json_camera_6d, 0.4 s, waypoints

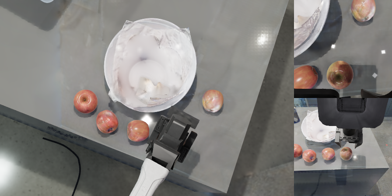R 69 153 1179, 20 -14 97, 88 47 -11, 73. Camera 1301, 0 -24 -97
{"arm": {"position": [0.069, 0.153, 1.179], "rotation": [0.438, -0.873, -0.214, 0.877, 0.467, -0.114], "gripper": 0.073}}

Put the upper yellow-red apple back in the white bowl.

{"arm": {"position": [0.060, 0.163, 1.192], "rotation": [0.443, -0.871, -0.211, 0.873, 0.473, -0.120], "gripper": 0.074}}
